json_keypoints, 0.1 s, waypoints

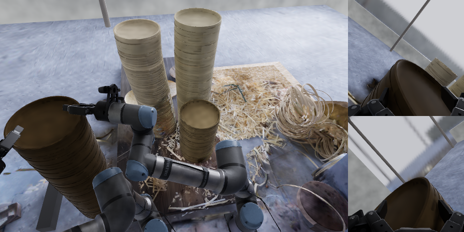R 338 495 794, 37 93 -5, 70 -31 -65, 88. L 233 658 796, 98 -11 -15, 1 -77 64, 88. Camera -244 202 1320, 67 -11 -74, -16 -99 0
{"right": {"points": [293.4, 384.0, 800.5, 300.4, 512.1, 829.2, 375.4, 478.4, 759.8]}, "left": {"points": [114.7, 671.7, 814.0, 232.9, 616.5, 830.4, 232.2, 699.4, 761.8]}}

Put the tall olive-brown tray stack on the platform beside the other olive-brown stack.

{"right": {"points": [300.2, 367.9, 802.1, 304.5, 496.1, 831.2, 380.4, 464.1, 762.2]}, "left": {"points": [126.9, 648.9, 818.5, 244.7, 592.6, 834.1, 244.4, 675.8, 766.0]}}
